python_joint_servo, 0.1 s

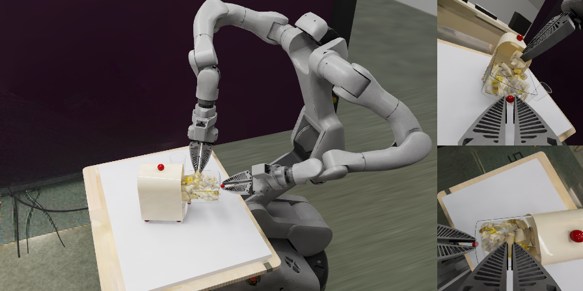R joints 43 -5 -111 -84 132 -62 -22, 471 108 211, 18 14 -97, 88 -46 9, 7. L joints 125 33 -23 -141 -61 33 -11, 382 152 140, 71 -56 -42, -34 -80 49, 14. Camera 816 1244 1123, -29 -77 -56, -94 35 0
right.servo_j([0.748, -0.084, -1.938, -1.469, 2.309, -1.081, -0.387])
right.gripper.move(0.007)
left.servo_j([2.174, 0.571, -0.409, -2.466, -1.067, 0.577, -0.195])
left.gripper.move(0.014)

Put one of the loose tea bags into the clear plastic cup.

right.servo_j([0.771, -0.091, -1.932, -1.474, 2.320, -1.093, -0.389])
right.gripper.move(0.003)
left.gripper.move(0.008)
